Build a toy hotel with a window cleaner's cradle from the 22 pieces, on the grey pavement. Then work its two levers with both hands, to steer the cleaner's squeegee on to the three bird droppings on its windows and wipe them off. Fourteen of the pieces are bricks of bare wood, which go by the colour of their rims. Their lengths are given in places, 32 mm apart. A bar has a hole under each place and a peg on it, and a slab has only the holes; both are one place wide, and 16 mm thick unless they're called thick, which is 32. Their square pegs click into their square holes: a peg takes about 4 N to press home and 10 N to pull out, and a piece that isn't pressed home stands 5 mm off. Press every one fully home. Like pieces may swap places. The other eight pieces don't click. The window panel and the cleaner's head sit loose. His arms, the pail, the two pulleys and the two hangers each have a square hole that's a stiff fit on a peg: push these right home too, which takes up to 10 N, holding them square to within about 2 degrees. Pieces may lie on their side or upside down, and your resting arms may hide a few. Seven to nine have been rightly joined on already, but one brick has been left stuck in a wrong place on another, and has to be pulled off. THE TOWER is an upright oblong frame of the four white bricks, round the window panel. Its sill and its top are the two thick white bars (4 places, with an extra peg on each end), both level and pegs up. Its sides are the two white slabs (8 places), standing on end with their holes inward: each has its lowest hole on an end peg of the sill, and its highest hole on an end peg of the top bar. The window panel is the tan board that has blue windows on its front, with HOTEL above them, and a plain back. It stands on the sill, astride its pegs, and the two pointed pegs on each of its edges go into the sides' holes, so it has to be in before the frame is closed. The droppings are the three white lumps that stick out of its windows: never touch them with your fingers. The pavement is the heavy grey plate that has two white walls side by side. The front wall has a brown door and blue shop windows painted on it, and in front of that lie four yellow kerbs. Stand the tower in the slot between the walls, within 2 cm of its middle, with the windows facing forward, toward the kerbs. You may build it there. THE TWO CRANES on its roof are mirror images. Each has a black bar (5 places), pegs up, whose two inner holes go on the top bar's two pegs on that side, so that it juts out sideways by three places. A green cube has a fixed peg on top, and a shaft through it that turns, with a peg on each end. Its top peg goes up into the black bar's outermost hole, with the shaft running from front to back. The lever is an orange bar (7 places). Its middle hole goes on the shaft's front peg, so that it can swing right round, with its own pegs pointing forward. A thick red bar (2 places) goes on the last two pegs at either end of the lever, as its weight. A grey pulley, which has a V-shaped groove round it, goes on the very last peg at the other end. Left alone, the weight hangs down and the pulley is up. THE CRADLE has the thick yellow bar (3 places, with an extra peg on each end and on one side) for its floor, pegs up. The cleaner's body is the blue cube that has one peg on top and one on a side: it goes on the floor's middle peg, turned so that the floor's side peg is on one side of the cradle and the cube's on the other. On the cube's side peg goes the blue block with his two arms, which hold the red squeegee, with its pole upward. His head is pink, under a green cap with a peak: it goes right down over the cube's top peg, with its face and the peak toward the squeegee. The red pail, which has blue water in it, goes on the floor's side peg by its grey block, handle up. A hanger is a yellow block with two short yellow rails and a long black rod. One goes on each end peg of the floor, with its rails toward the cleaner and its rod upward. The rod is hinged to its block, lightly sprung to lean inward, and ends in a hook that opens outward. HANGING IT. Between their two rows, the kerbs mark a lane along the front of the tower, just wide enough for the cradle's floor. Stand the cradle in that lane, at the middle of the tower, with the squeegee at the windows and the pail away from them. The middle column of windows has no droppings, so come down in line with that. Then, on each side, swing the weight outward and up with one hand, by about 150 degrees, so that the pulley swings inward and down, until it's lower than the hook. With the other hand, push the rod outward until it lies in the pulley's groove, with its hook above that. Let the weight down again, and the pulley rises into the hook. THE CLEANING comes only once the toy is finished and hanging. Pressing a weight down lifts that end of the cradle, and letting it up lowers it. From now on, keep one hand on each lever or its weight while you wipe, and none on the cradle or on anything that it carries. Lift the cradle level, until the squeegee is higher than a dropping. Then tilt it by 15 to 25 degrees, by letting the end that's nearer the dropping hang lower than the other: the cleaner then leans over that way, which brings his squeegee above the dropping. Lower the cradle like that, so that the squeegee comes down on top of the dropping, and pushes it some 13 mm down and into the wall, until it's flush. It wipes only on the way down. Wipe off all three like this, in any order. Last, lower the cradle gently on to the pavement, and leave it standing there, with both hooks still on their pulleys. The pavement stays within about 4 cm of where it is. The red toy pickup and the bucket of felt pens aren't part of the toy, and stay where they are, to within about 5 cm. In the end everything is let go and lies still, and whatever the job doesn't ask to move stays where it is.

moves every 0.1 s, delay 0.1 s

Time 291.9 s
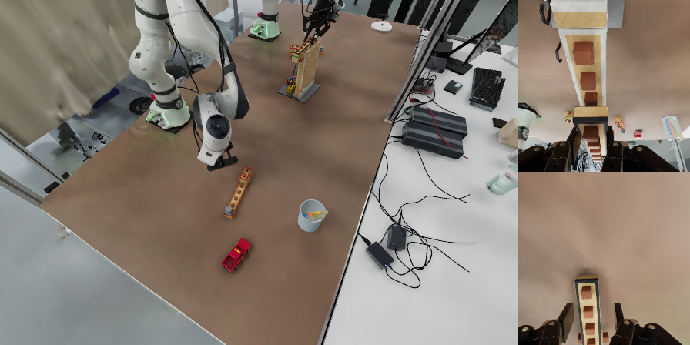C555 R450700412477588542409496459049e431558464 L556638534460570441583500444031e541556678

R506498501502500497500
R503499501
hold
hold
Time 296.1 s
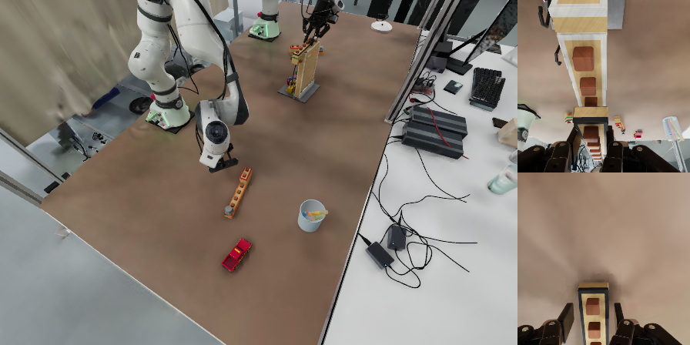C555 R449710419481588544409500459047e435561464 L556640534461570440583500444031e541556678

R499500499500500501460 L500503501
R499500499500500501464 L500504501499500500490
R499500499500500501468 L500505501
R499500499500500501468 L500505502
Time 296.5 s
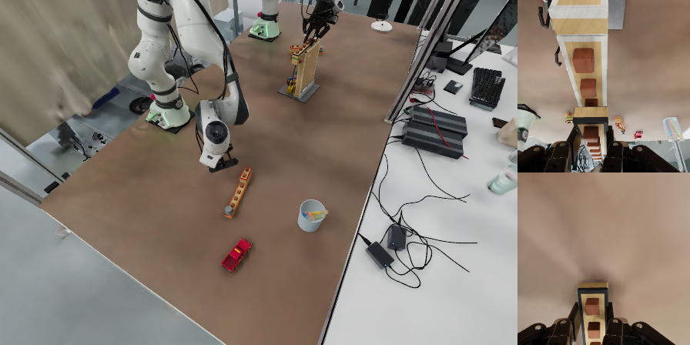C555 R449710419481588544409500459031e435561464 L556640534460570440583500444031e541557678

R499500499500500501468 L500505502
L500506503
L500506504
L500506504
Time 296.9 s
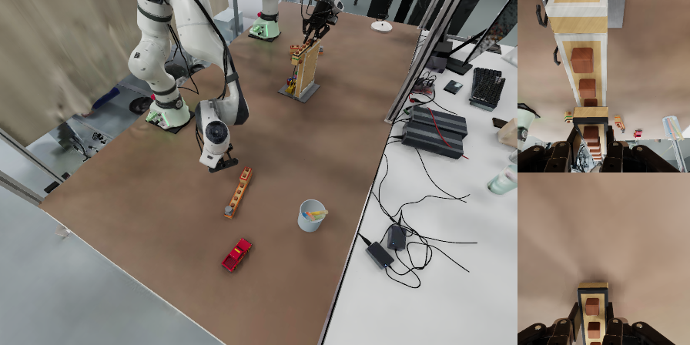C555 R449710419481588544409500459031e435561464 L556640533460569440583500445031e541557678

L500506504
L500505504
L500506504
L500506505
L500505505
L500505505
L500505505
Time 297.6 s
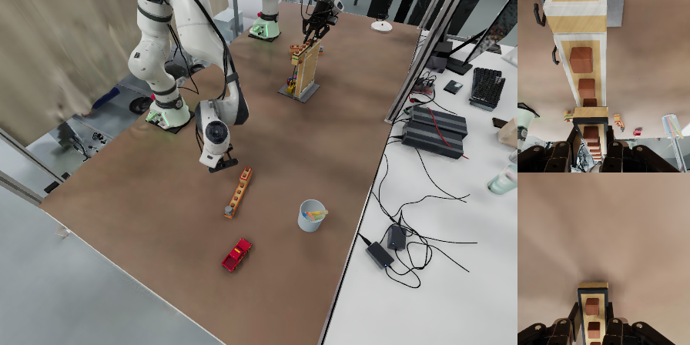C555 R449710419480588544409500460031e435561464 L556640533460569439583499445031e541557678

L500505505
L500505505
L500505505
L500505505
L500505505
L500505505
L500504504
L501502504501500500490
L501502504
L501502504
L501502504
L501502504
L501502504
L501502504
L501502504
L501502504
L501502504
L501502504
L501502504
L501502504
L501502504
L501498504
L500495504
L500494504
L500492503
L500494503
L500496502
L500498502
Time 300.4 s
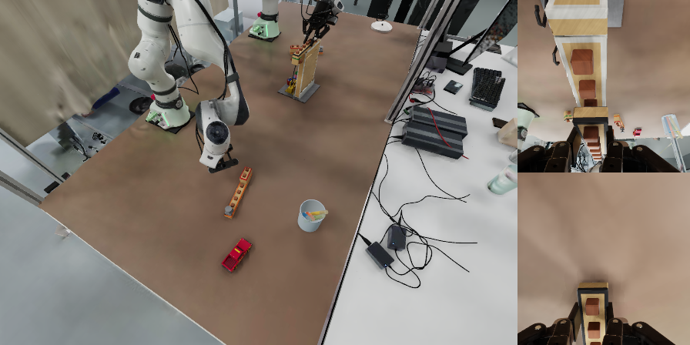C555 R449710418480587544409499459031e436561464 L556640534460569439583499445031e541557678

L500499502
L500499502
L500499502
L500499502
L500499502
L500499502
L500499502
L500499502
L500499502
L500499502
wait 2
L500497499
L500494497
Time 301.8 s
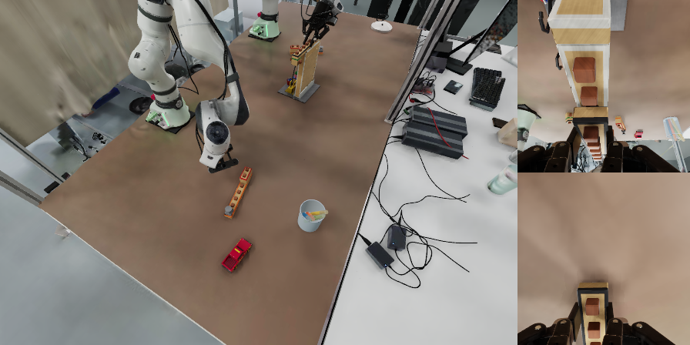C555 R449710418480587544409499459031e436561464 L556642535460569440583500444031e541556678

L500495497
L500495497
L500495497
L500496497
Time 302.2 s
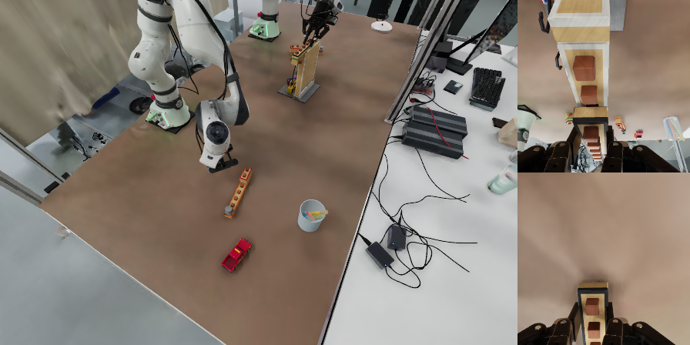C555 R449710418480587544409499459031e436561464 L556641535460569440583499444031e541556679

L500496497
L500497497
L500498497
L500499498
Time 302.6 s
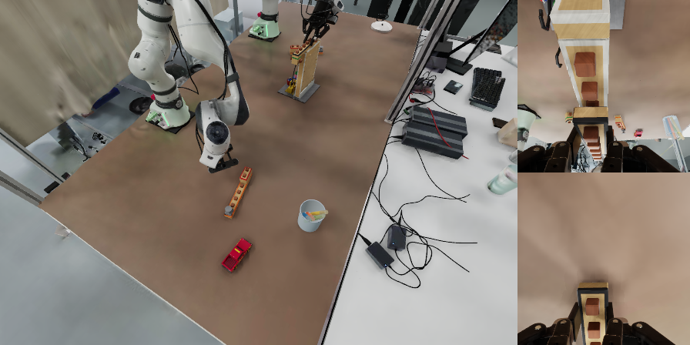C555 R449710418480587544409499459031e436561464 L556640535460569440583499444031e541556679

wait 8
L500504499499500500490
L499506499
L499509500
L499510500
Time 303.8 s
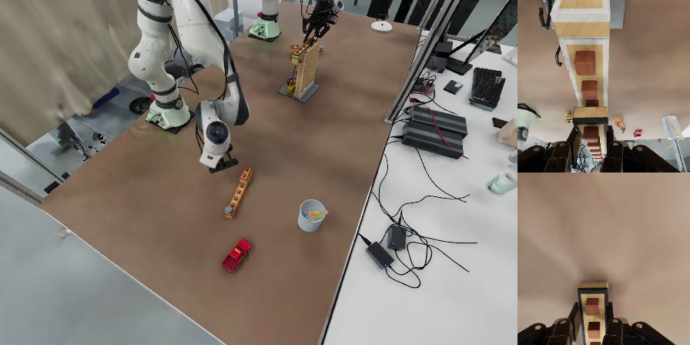C555 R449710418480587544409499459031e436561464 L556641534460569440583500445031e541556678

L500509500
L500507500
L500505500
L500504500
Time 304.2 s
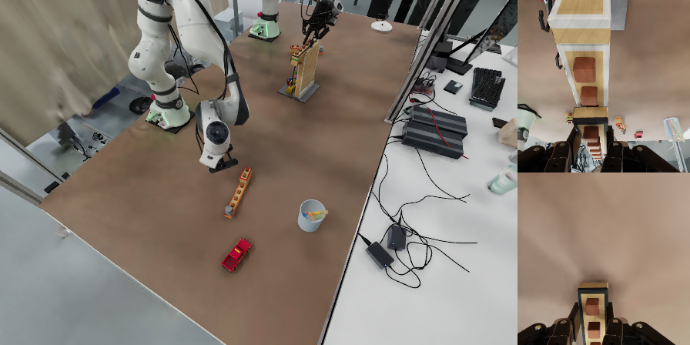C555 R449710418480587544409499459031e436561464 L555642534460569440583501445031e541557678

L501504500
L501504500
L500504500
L499504501
L499504501
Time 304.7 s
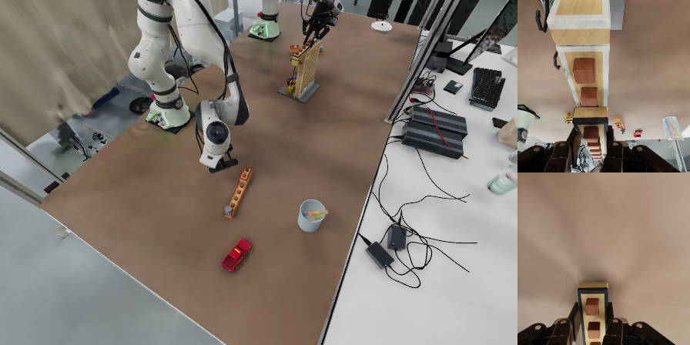C555 R449710418480587544409499459031e436561464 L556642534460569439583499445031e541557678

L498504502
L498504502
L498504502
L499503502
